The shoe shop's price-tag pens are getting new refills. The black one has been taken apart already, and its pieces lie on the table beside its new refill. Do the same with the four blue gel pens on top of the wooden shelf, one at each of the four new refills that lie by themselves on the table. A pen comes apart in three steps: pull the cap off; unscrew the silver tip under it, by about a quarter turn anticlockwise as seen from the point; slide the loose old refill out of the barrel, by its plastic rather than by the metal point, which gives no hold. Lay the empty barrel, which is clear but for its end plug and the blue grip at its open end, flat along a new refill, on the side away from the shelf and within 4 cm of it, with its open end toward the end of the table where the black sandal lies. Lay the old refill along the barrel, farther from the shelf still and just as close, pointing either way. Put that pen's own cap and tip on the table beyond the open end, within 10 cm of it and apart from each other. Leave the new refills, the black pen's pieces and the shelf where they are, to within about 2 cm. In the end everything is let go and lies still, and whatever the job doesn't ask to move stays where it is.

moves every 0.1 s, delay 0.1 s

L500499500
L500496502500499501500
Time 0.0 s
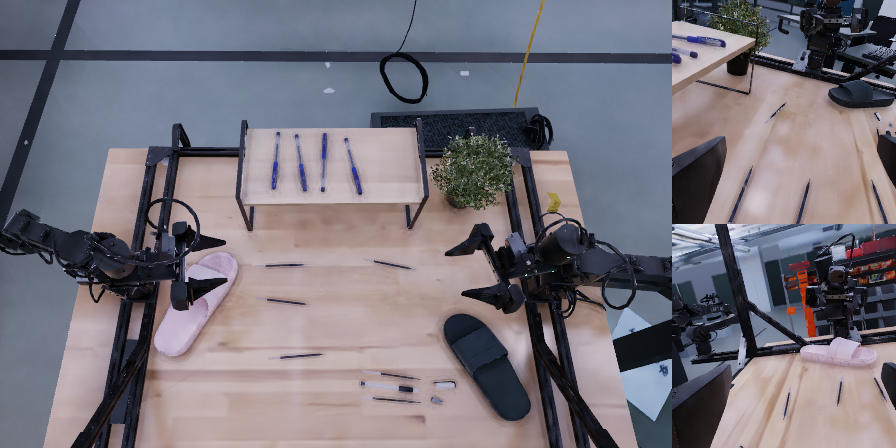C566 R554705316402491481479519596080 L445714327598517514518479404080

L499494504499497502500
L499491506498496504500
L500488507497495505500
L500484510497493505500
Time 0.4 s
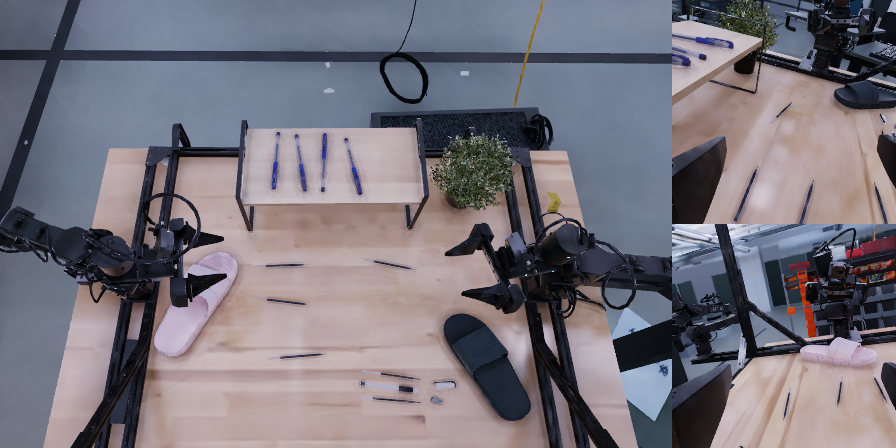C566 R554705316402491481479519596080 L445711328596521518522478405080

L502483510497492506500
L503481511496491507500
L506479512495490507500
L508479513495489508500
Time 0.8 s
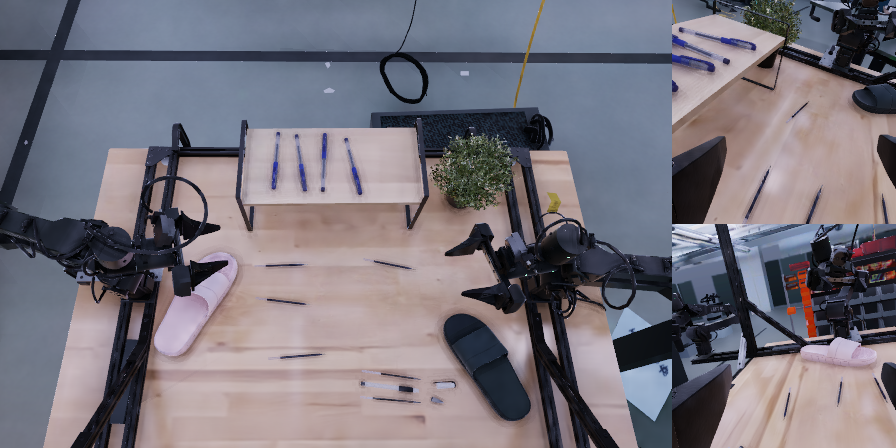C566 R554705316402491481479519596080 L446704332592530526534476409080

L512478512495488508500
L515478513495487508500
L519479514495486508500
L522482515495485509500
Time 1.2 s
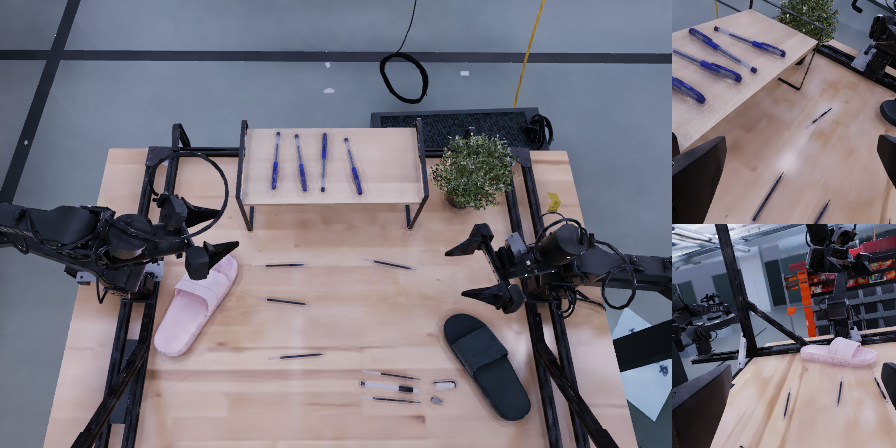C566 R554705316402491481479519596080 L451695337582542538551474418080

L525484516495485509500
L529487517495484508500
L531492519495484508500
L532495520495484508500
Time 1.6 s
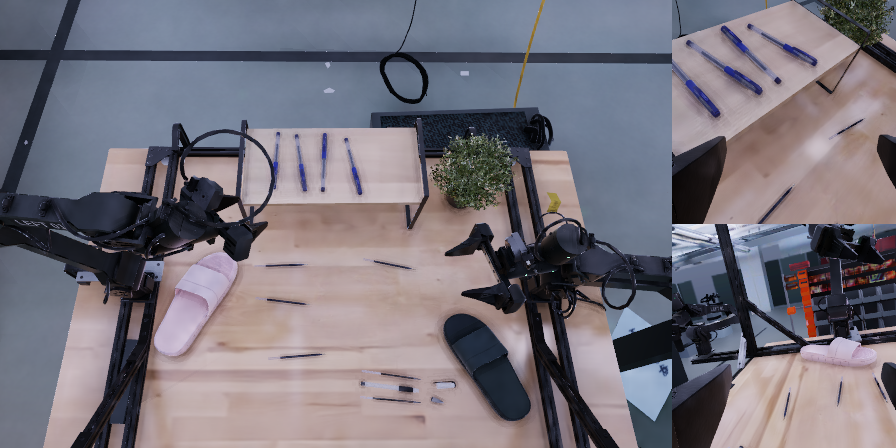C566 R554705316402491481479519596080 L462690343565556551571478433080

L533500522496483508500
L534505523496483507500
L533509524496483506500
L532513525497484506500
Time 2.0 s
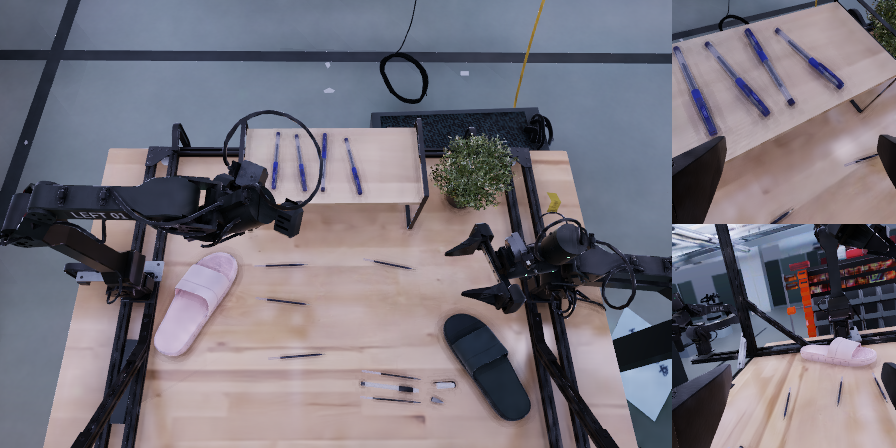C566 R554705316402491481479519596080 L476691352546566560586483453080

L529517526498485506500
L527520526498486506500
L524522526498486506500
L521523525498487505500
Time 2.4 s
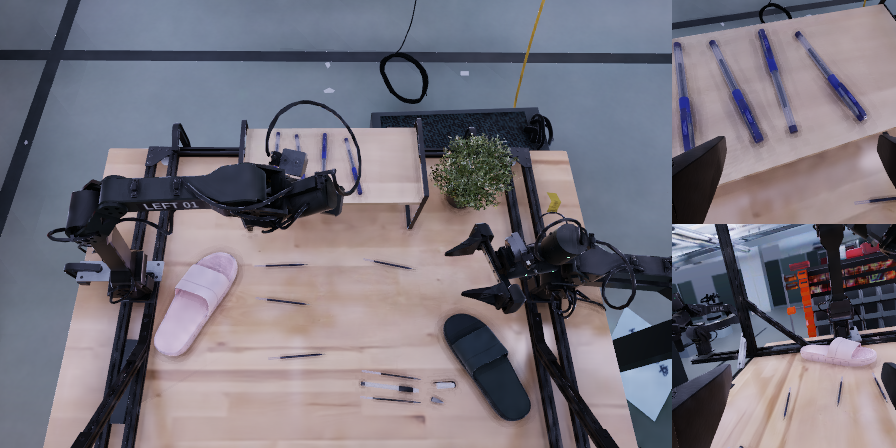C566 R554705316402491481479519596080 L487698362527571565595489472080

L517524524499488505500
L514523522499489504500
L511521519499490504500
L509519516500492503500
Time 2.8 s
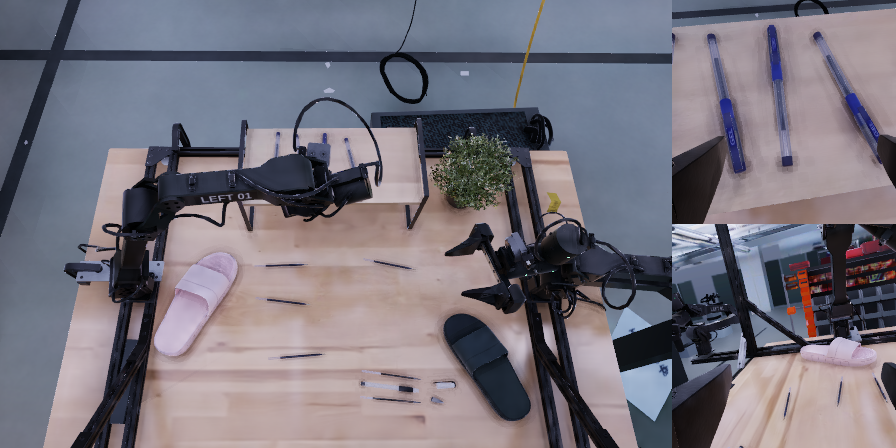C566 R554705316402491481479519596080 L493707371513573567599495487080

L506516513500494502500
L504512510500496502500
L502507506
L501504502
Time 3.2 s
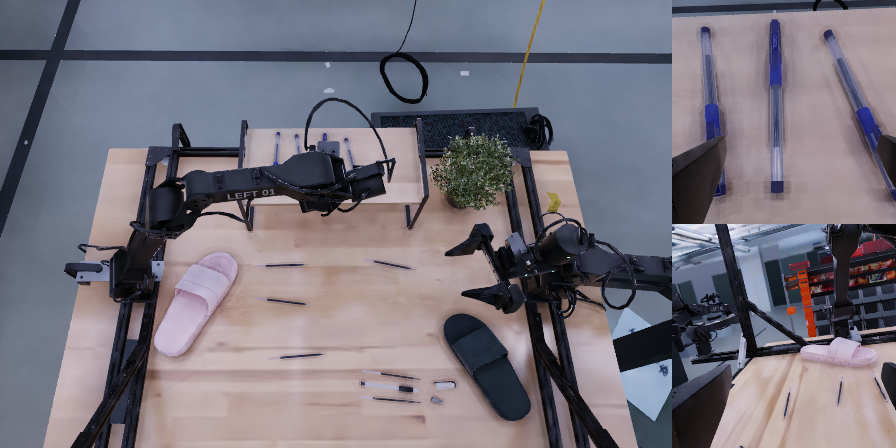C566 R554705316402491481479519596080 L496713376504574567600498496080

hold
hold
hold
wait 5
L495502503500499500460
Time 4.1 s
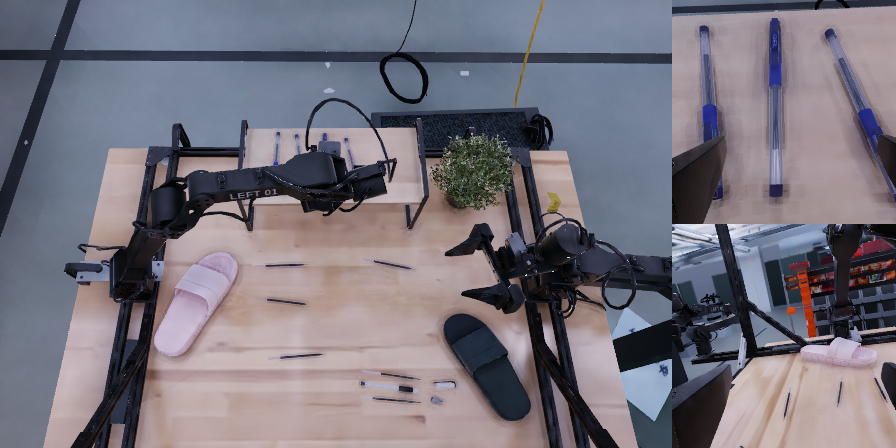C566 R554705316402491481479519596080 L496714377503574567600499497080

L492504506500499499460
L491508507500499500460
L493510508500499500479
L495511507500500501491
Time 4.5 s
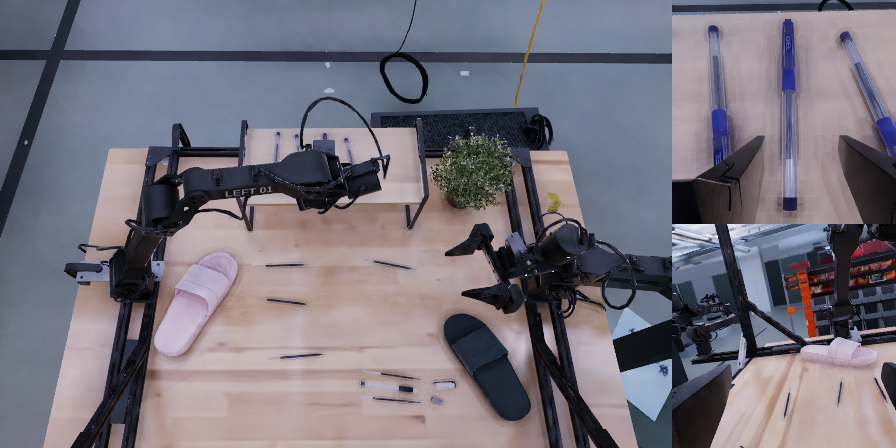C566 R554705316402491481479519596080 L494716379503574568600498498033

L496511507
L498507504
L499507503
L499508503
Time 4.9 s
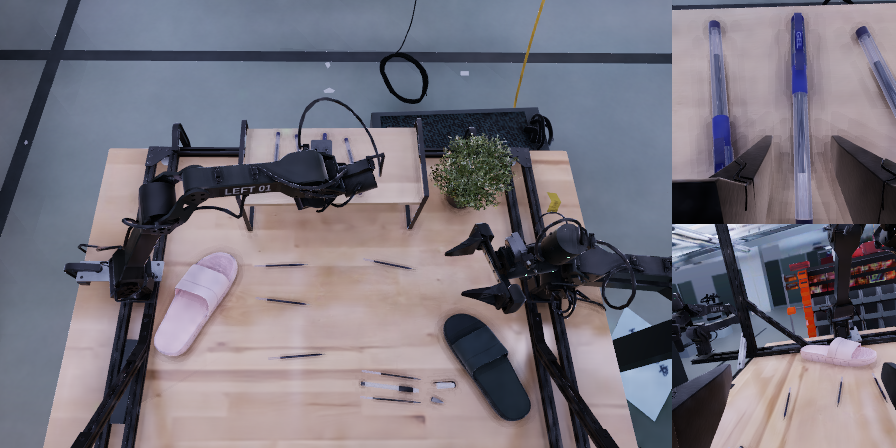C566 R554705316402491481479519596080 L492720381502574568600499498029

L499509504
L499507502
L500507500
L500504500
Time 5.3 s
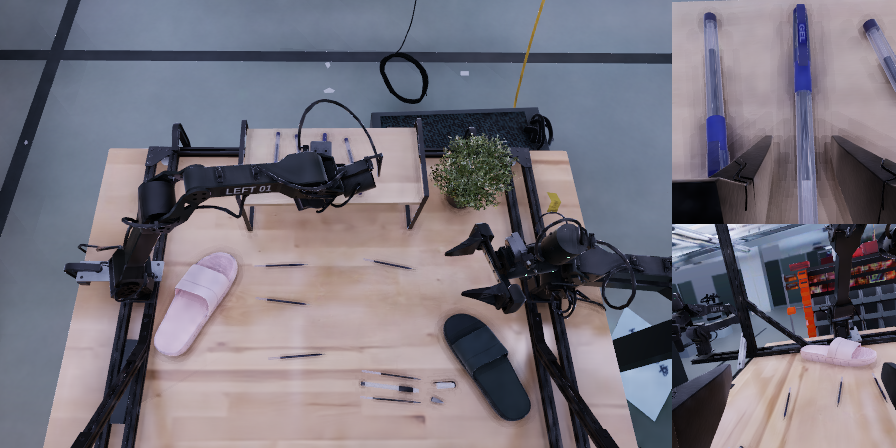C566 R554705316402491481479519596080 L492723382502574568600499498029

hold
L500501500500500500472
L500501500500500500472
L499501500499500500484
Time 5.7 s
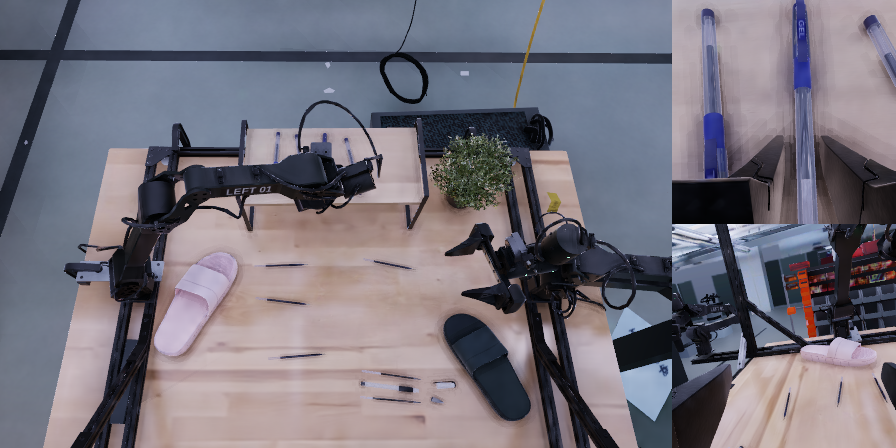C566 R554705316402491481479519596080 L492723382502573568600498498013

L500501500500500500492
L500501499500500500492
L500500499500500500492
L499495500
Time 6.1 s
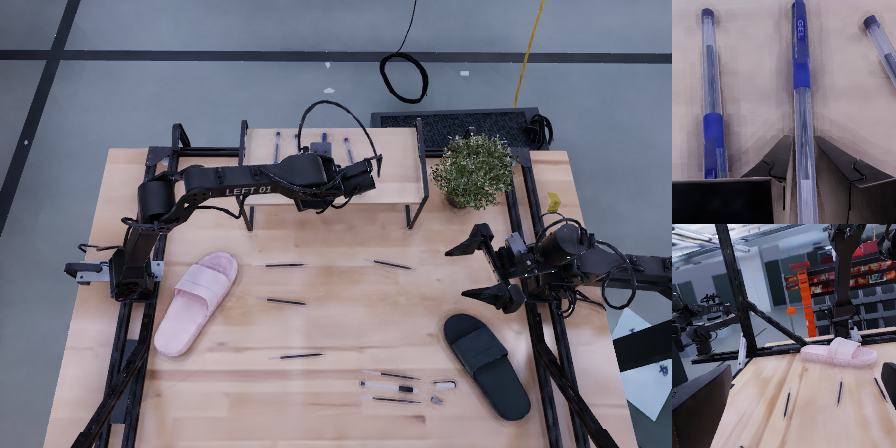C566 R554705316402491481479519596080 L492723382502573568600498498009

L500488500
L501490500
L501488500
L500487500
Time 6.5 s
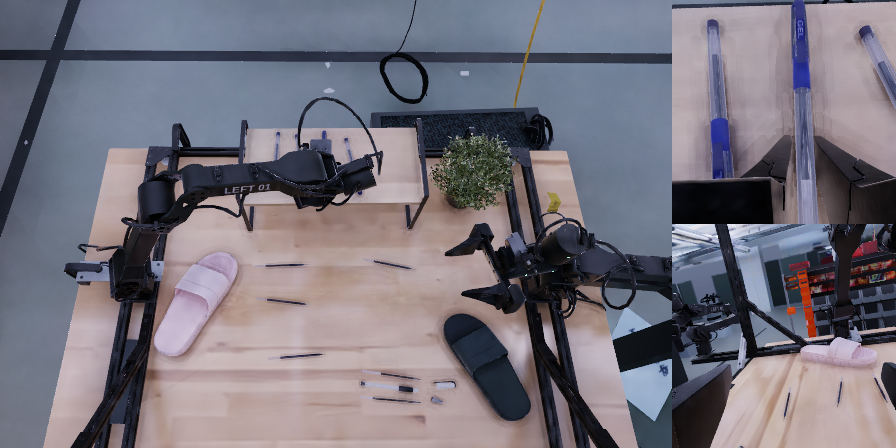C566 R554705316402491481479519596080 L492720382502574567600499498009

L500488500
L500494500
hold
hold
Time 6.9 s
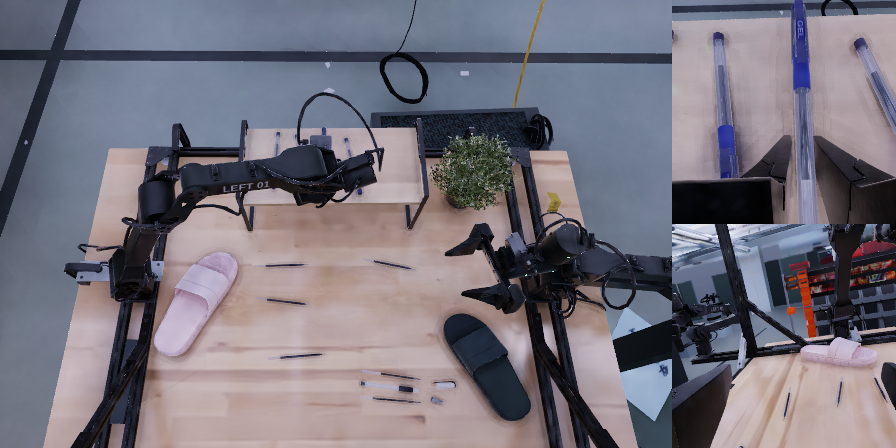C566 R554705316402491481479519596080 L492717382502574567600499498009

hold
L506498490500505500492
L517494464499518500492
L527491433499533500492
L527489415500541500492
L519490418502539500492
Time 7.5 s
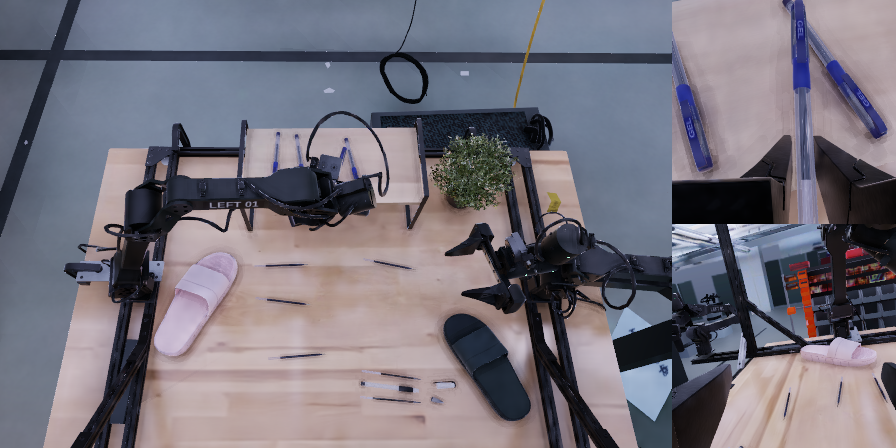C566 R554705316402491481479519596080 L499715364523574563595498468009

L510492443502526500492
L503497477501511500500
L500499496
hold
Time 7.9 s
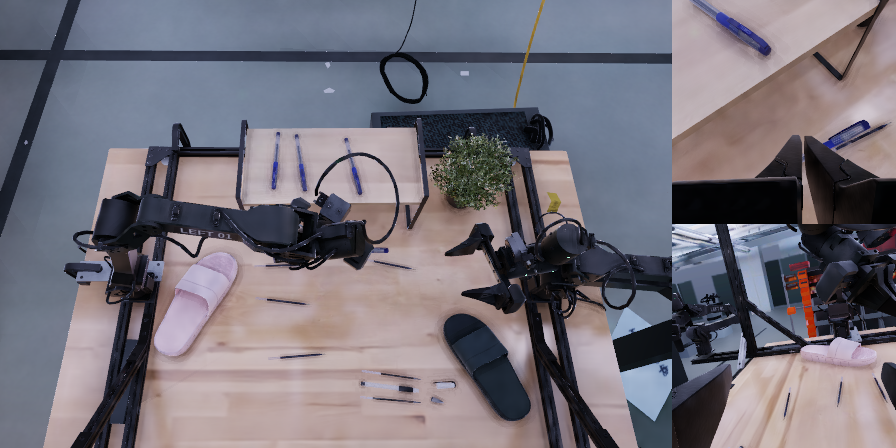C566 R554705316402491481479519596080 L503712345541573554580499441000

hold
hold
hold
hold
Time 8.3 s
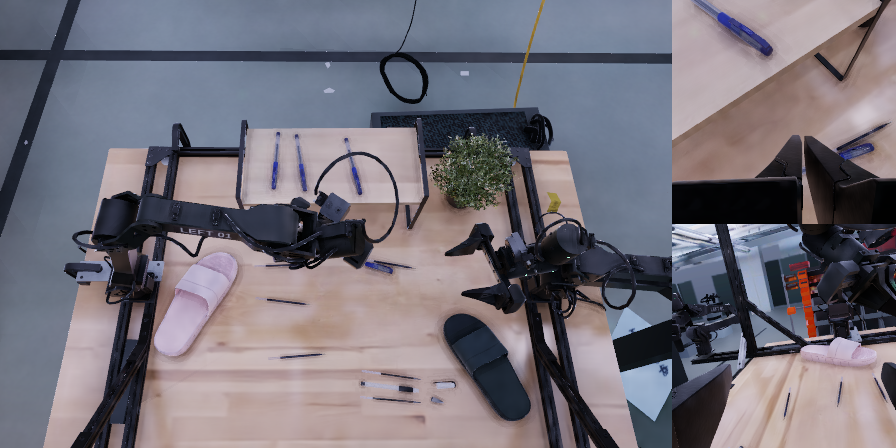C566 R554705316402491481479519596080 L503712345541573554581499441000

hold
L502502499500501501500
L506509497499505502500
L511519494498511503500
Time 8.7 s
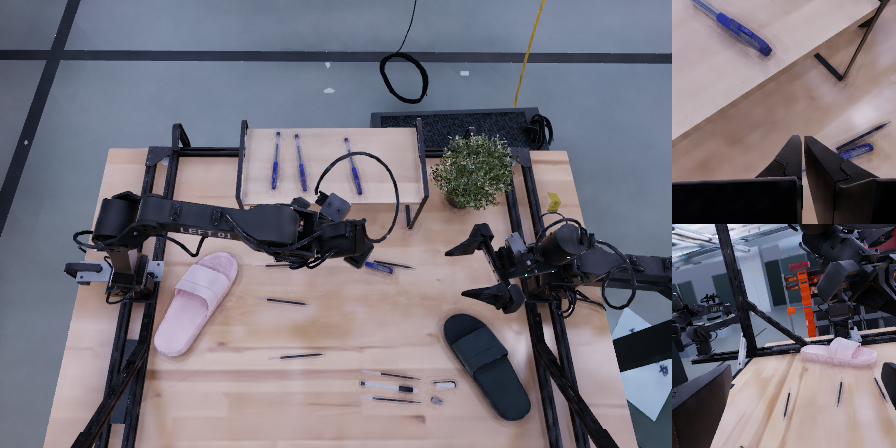C566 R554705316402491481479519596080 L504712345541574554580499440000

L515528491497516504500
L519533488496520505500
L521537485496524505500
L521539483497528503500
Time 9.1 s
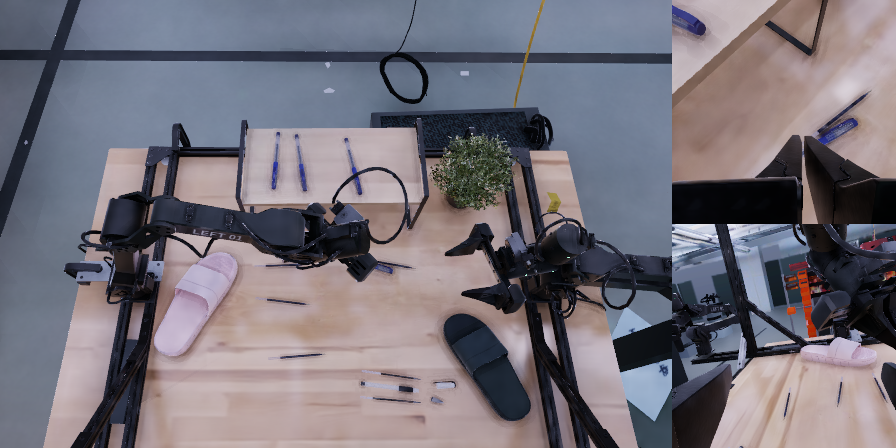C566 R554705316402491481479519596080 L510723341548578539564500423000

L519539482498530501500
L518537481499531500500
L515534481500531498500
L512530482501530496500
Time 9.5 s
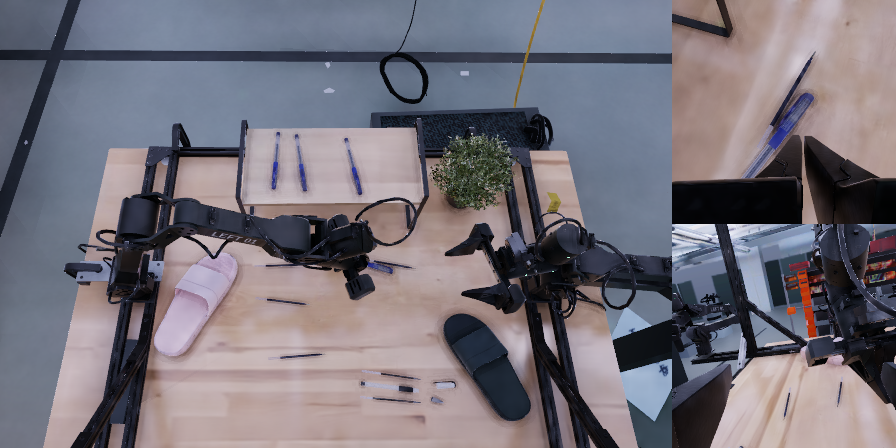C566 R554705316402491481479519596080 L517738334559580515527498404000

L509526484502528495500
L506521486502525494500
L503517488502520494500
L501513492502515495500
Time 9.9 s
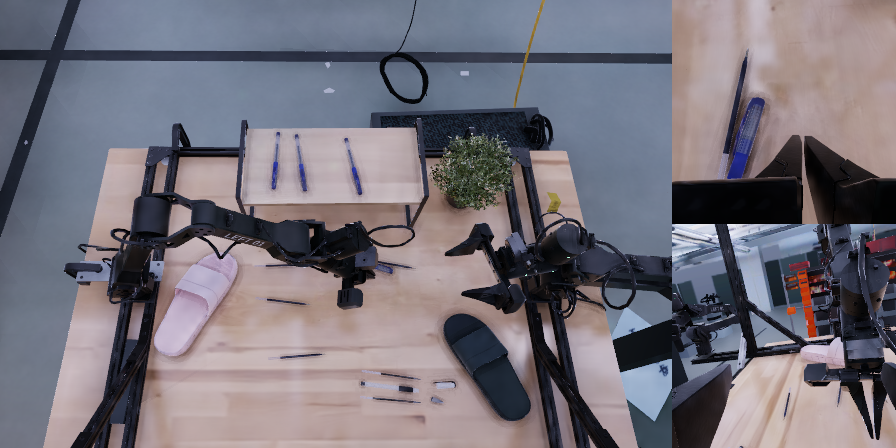C566 R554705316402491481479519596080 L520748328566575493490499400000

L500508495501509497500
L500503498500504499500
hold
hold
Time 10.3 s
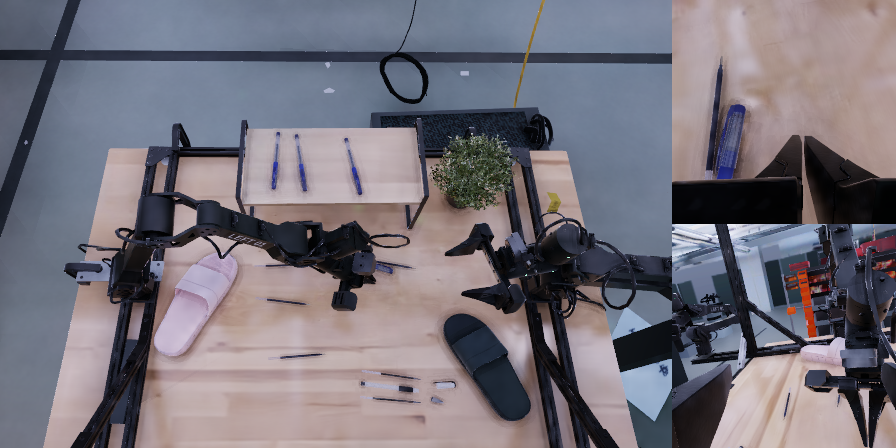C566 R554705316402491481479519596080 L521750326568572486479501402000

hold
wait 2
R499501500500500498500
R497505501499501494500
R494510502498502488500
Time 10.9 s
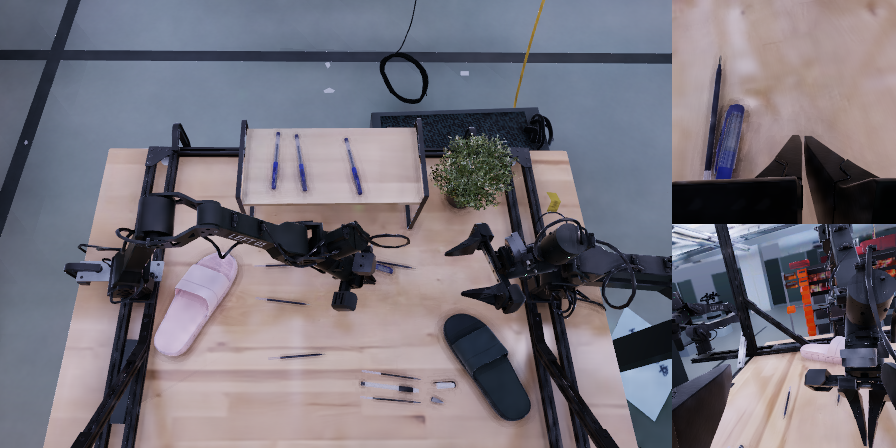C566 R553705316402493481480520596080 L521750326567572486479501402000

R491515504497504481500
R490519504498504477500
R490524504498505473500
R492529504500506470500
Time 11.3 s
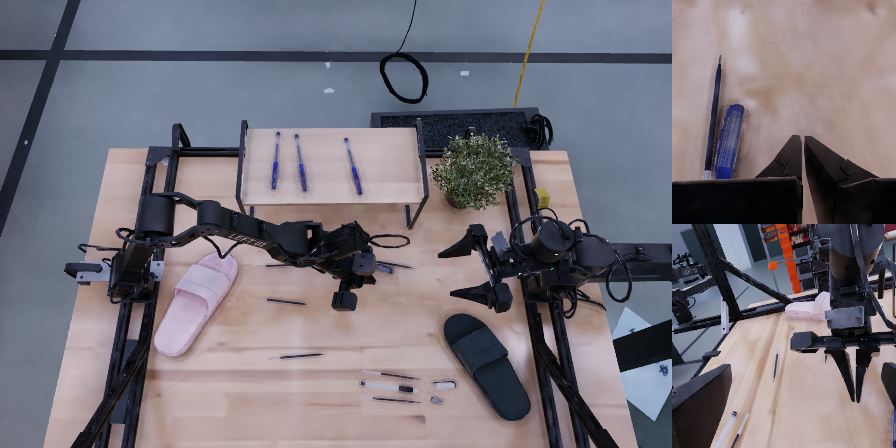C566 R550712318403519485491527596080 L521750326567572486479501402000

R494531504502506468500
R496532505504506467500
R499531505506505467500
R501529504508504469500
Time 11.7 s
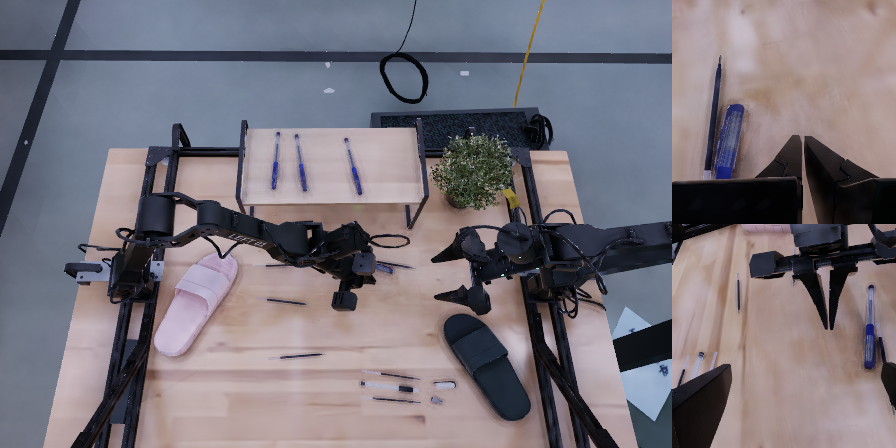C566 R548724319420560494510523597080 L521750326567573486479501402000

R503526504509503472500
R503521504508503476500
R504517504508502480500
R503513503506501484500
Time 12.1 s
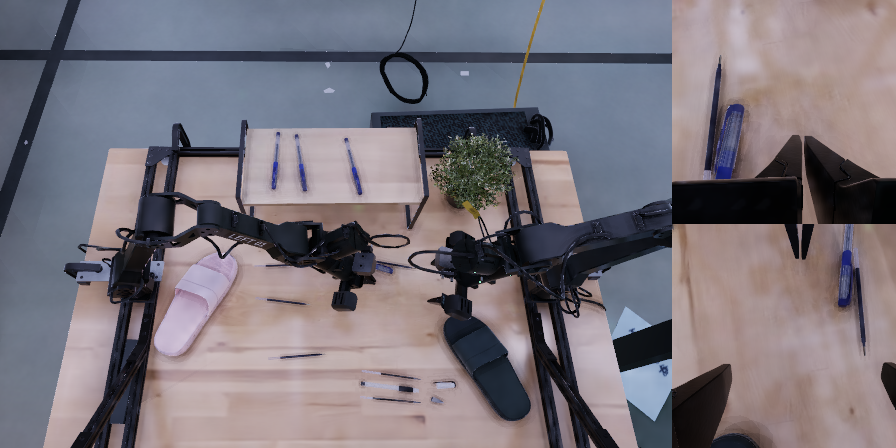C566 R549734321446584504519508598080 L521750326567573486479501402000

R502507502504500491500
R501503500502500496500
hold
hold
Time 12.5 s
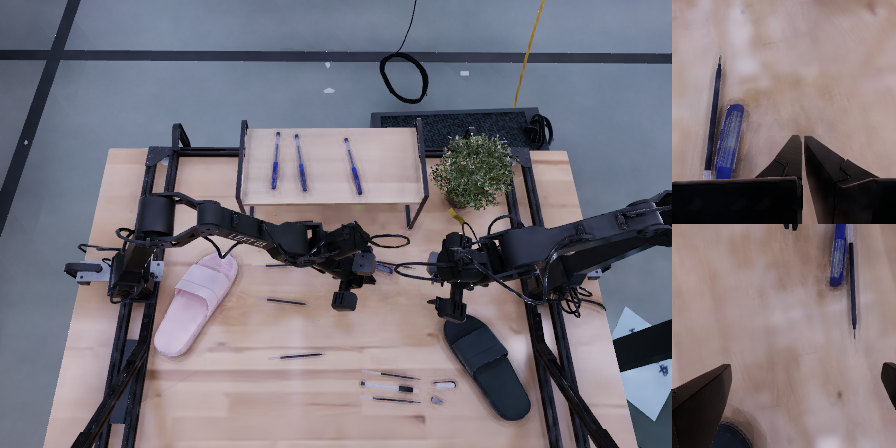C566 R550738321458590510520499598080 L521750326567573486479501402000

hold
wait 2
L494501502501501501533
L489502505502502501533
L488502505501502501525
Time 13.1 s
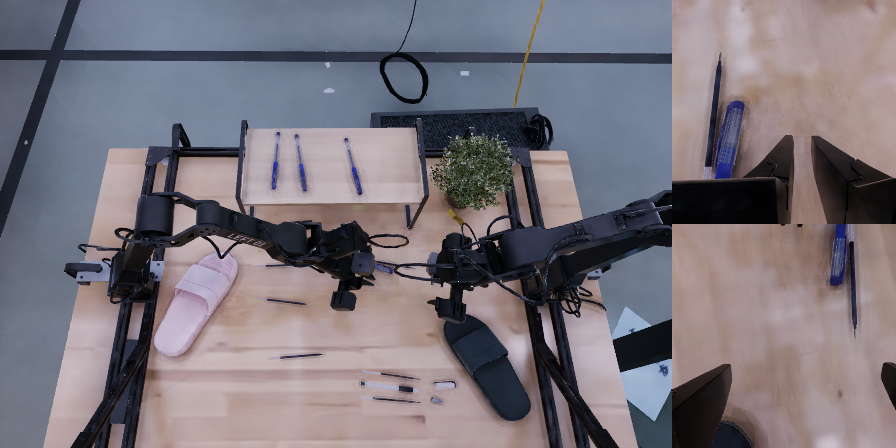C566 R550738321459591510520499598080 L519750327567573486479501402017

L488501505501502501507
L487501506501502501500
L488501505
L489501505501502501500
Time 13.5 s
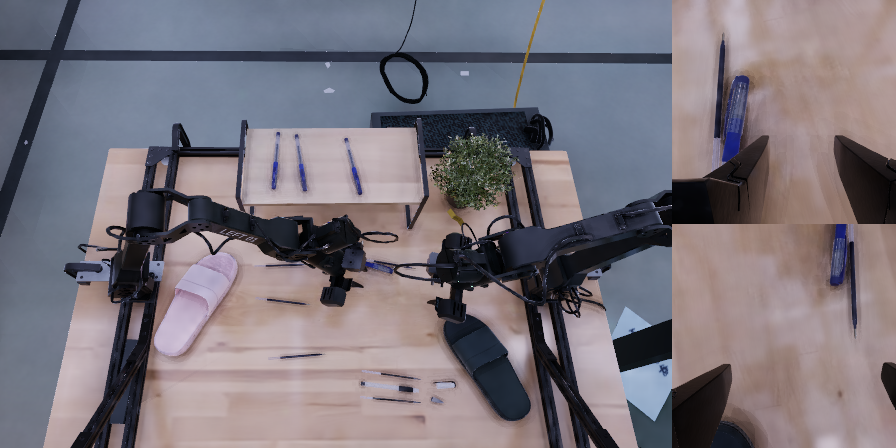C566 R550738321459591510520499598080 L514751329566574485476502403032

L489501504501502502500
L490500504
L492501503501502501500
L493501502
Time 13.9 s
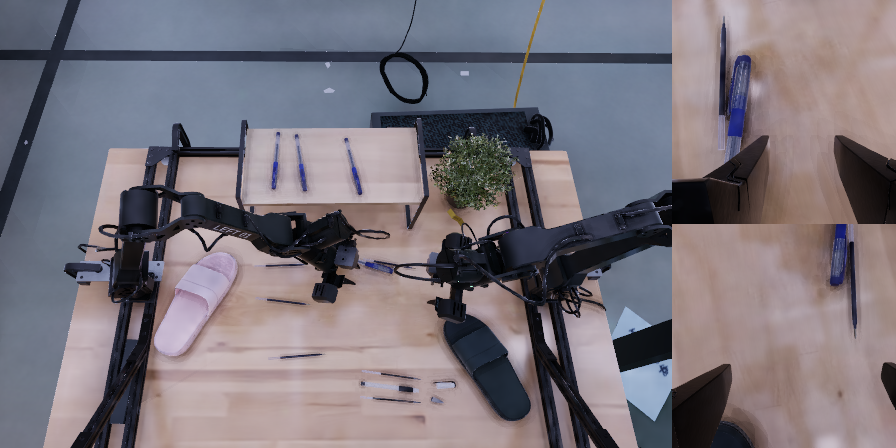C566 R550738321459591510520499598080 L510751330564575485473503404032

L493501503
L493501503501501501500
L493500503
L494500503
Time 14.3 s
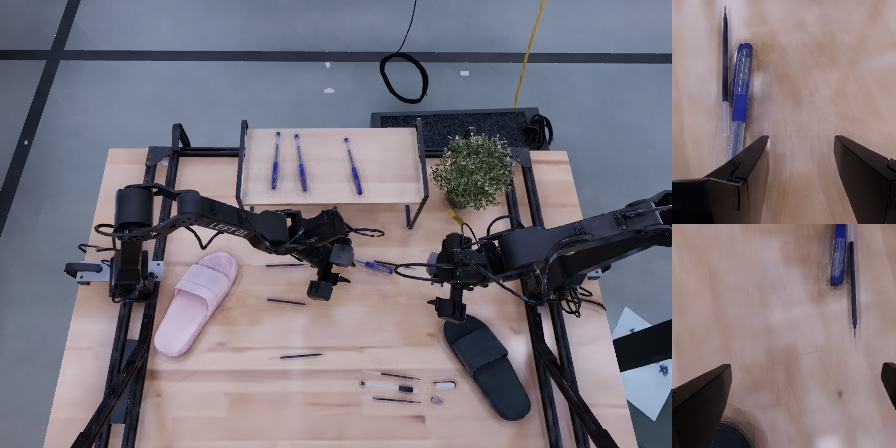C566 R550738321459591510520499598080 L508751332563576484472504404032

L495501501500501501500
L496501501
L497500501
L496501502
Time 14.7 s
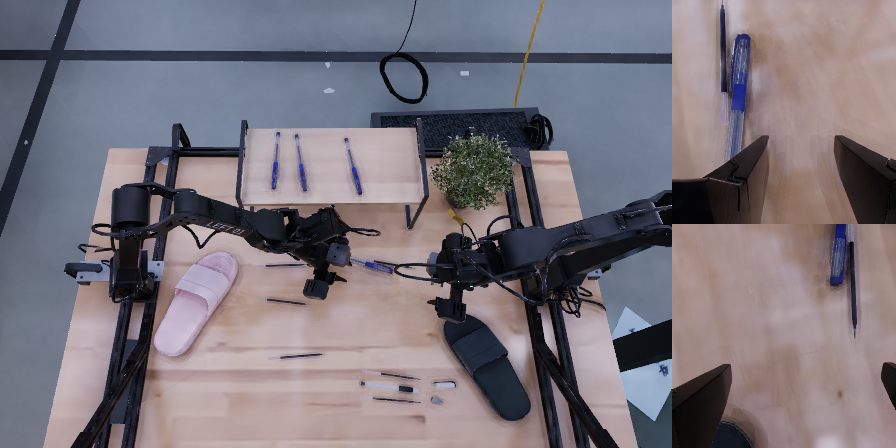C566 R550738321459591510520499598080 L506751332562577484471504404032

L496501501500501500500
L496500502
L496500501501501501500
L496501502
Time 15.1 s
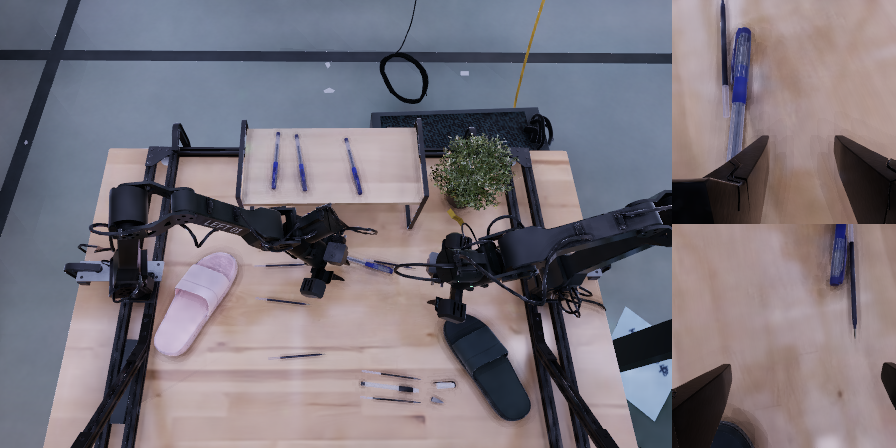C566 R550738321459591510520499598080 L504751333562577484470504405032

L496501502
L496501502500501500500
L496500501
L496500501
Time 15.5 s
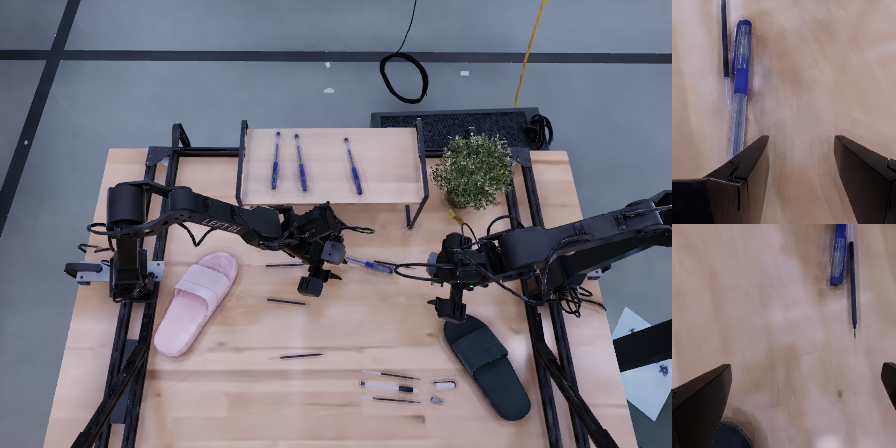C566 R550738321459591510520499598080 L503752333561577484469504405032

L497500501
hold
hold
hold
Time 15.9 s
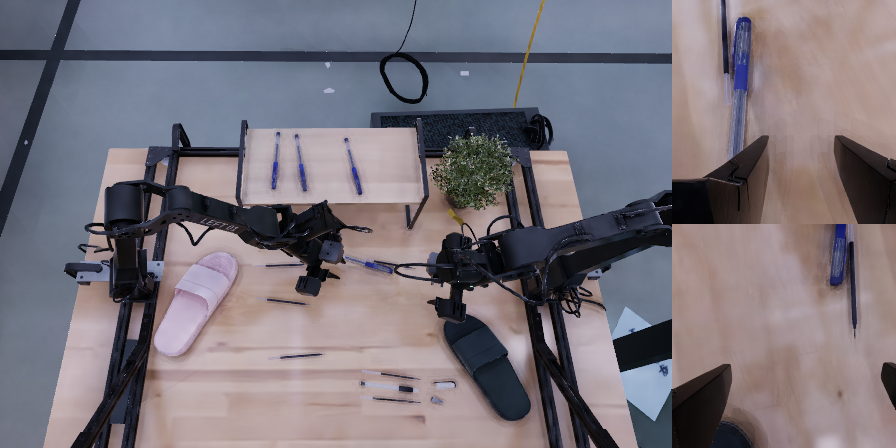C566 R550738321459591510520499598080 L502752334561577483469504405032

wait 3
L504502504
L507505509
L506503508
L505503508
L506505510
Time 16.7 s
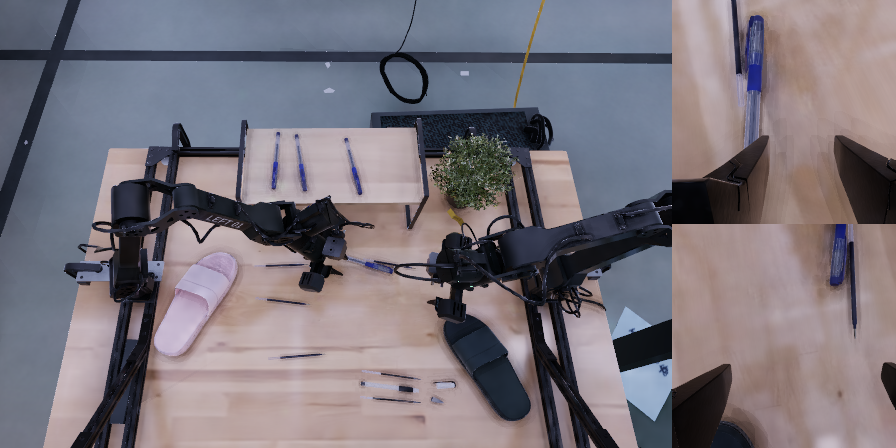C566 R550738321459591510520499598080 L504753336562577483469504405032

L505504508
L505505508
L507505509
L506503507
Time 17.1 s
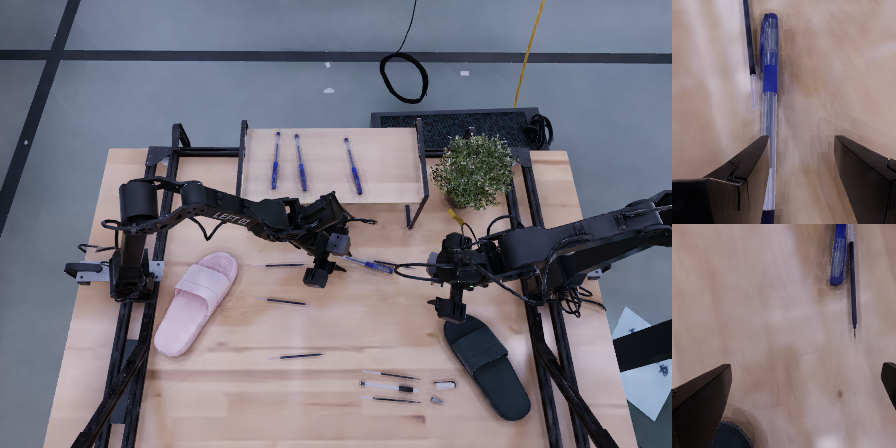C566 R550738321459591510520499598080 L506755339561577483469504405032

L505505508501499500500
L506507509
L504506508
L502505504500500500496
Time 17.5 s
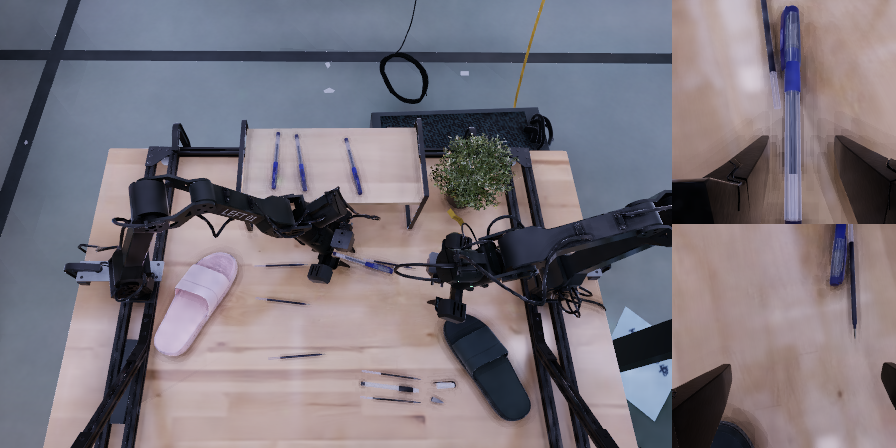C566 R550738321459591510520499598080 L508757343562577484469505405032

L501505501500500500495
L501505501
L500505501
L499505500
